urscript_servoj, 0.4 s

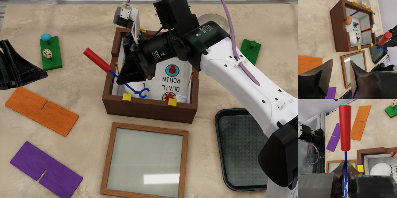R joints 34 113 104 -37 -54 -11, 325 67 235, -11 90 -42, 89 -10 -44, 4. L joints 16 79 72 -44 50 -1, 334 266 248, 60 -62 -51, -26 -75 61, 36. Camera 0 2 855, 40 0 -92, -1 -100 0
servoj([0.5911, 1.9724, 1.8235, -0.6530, -0.9456, -0.1999]) # right
rq_move(242) # right
servoj([0.2787, 1.3809, 1.2525, -0.7610, 0.8676, -0.0234]) # left
rq_move(154) # left

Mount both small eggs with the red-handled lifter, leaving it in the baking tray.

servoj([0.6354, 2.1137, 1.7817, -0.1994, -1.0369, -0.2219]) # right
rq_move(255) # right
servoj([0.2881, 1.3818, 1.2721, -0.7792, 0.9003, -0.0041]) # left
